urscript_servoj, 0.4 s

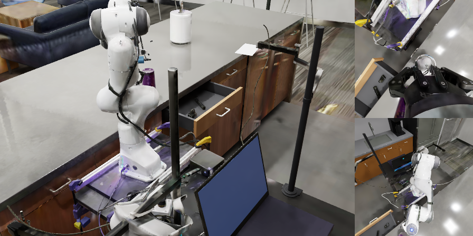R joints -49 -16 1 -145 0 114 4, 267 236 143, -18 -19 -97, -61 79 -4, 37. Camera -980 -1005 1029, 68 52 -52, 61 -79 0
servoj([-0.8573, -0.2718, 0.0154, -2.5370, 0.0071, 1.9970, 0.0620])
rq_move(147)

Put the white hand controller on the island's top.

servoj([-0.7323, 0.0251, 0.1548, -2.2417, 0.0362, 1.8742, 0.1920])
rq_move(255)
